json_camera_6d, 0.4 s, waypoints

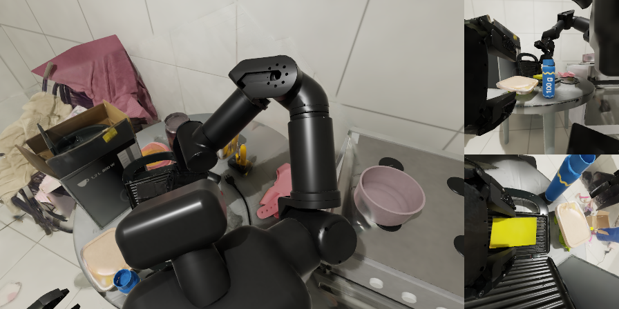R -197 234 815, -34 73 59, -36 -68 64, 82. L -394 358 636, 56 -48 68, -8 78 62, 79. Camera 808, -1 -68 -73
{"right": {"position": [-0.197, 0.234, 0.815], "rotation": [-0.868, -0.004, -0.496, -0.361, -0.679, 0.639], "gripper": 0.082}, "left": {"position": [-0.394, 0.358, 0.636], "rotation": [0.827, 0.401, -0.394, -0.082, 0.780, 0.621], "gripper": 0.079}}

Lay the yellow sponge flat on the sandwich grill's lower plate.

{"right": {"position": [-0.196, 0.231, 0.812], "rotation": [-0.867, -0.002, -0.499, -0.365, -0.679, 0.637], "gripper": 0.082}, "left": {"position": [-0.394, 0.357, 0.636], "rotation": [0.827, 0.404, -0.391, -0.087, 0.779, 0.621], "gripper": 0.082}}
